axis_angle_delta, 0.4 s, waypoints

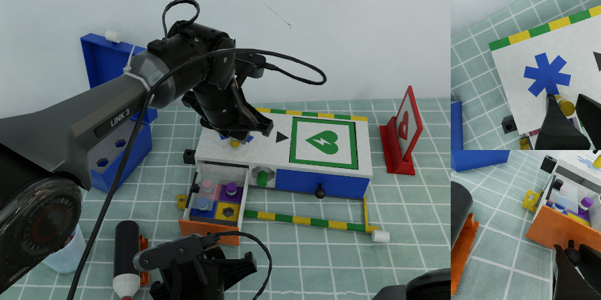R 278 73 41, 89 -1 -46, 15 -94 30, 18. L 447 26 109, 31 -17 -94, -50 -87 0, 27. Camera 10 22 557, 66 3 -75, 0 -100 -4

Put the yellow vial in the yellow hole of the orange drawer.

right position: 0.0 0.0 0.0; gripper: 0.0
left position: -0.4 0.2 -0.1; rotation: 0.54 0.84 0.00 1.3; gripper: 2.8
